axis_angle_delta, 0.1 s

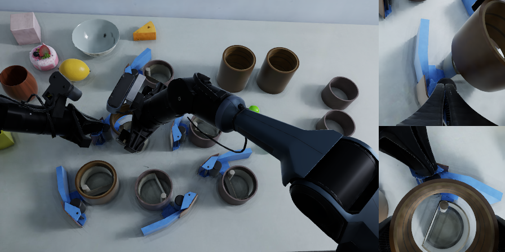R 331 77 97, 20 53 -83, 94 -35 0, 88. L 338 158 67, 28 -68 -68, -72 -61 32, 2. Camera 8 5 704, 46 -8 -88, -2 -100 9

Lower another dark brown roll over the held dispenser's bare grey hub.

right position: -0.2 -0.3 -0.4; gripper: 7.7
left position: -0.2 0.3 -0.8; rotation: 0.70 0.71 -0.04 1.6; gripper: 0.2
